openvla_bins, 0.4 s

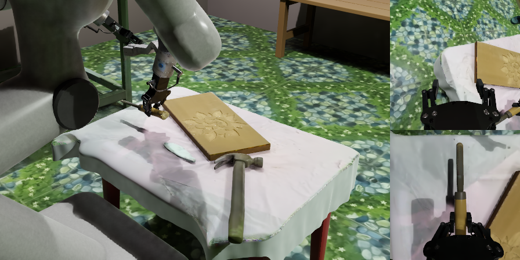R -121 -58 1345, -26 71 65, 67 -35 66, 21. L -184 -268 1530, 71 54 46, 47 12 -87, 69. Camera 657, 1 -88 -48

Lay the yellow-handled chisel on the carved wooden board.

151 132 122 129 132 129 0 128 128 128 128 128 128 255
